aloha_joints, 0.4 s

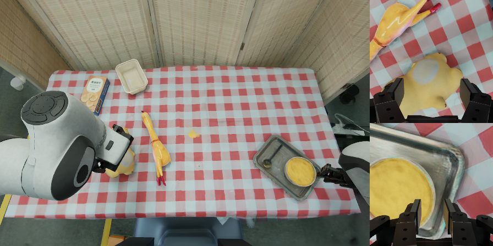R joints -16 4 -24 -147 23 146 -77, 348 -515 104, 10 17 -98, -46 -87 -20, 25. L joints -7 -26 1 -150 1 124 62, 386 212 262, 0 0 -100, -92 39 0, 60. Camera 246 -14 864, 38 2 -92, 2 -100 -2
[-0.127, -0.453, 0.026, -2.620, 0.014, 2.171, 1.079, 0.71, -0.285, 0.066, -0.420, -2.562, 0.403, 2.543, -1.337, 0.30]

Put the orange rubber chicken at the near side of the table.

[-0.181, -0.302, 0.038, -2.569, 0.014, 2.276, 1.249, 0.71, -0.302, -0.067, -0.447, -2.546, 0.239, 2.418, -1.221, 0.30]
